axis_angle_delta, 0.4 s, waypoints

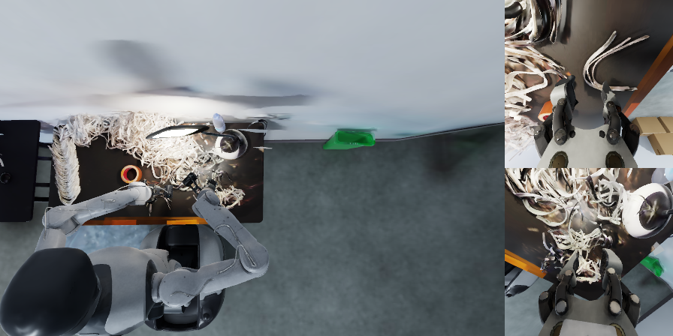R 384 -287 150, 41 12 -91, 68 -70 21, 40. L 334 20 43, 0 0 -100, -100 1 0, 45. Camera 320 -509 1501, 10 0 -99, -2 -100 0

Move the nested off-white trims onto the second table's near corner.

right position: 0.0 0.0 0.0; gripper: 4.0
left position: -0.1 0.2 -1.5; rotation: -0.01 0.04 1.00 6.3; gripper: 4.4
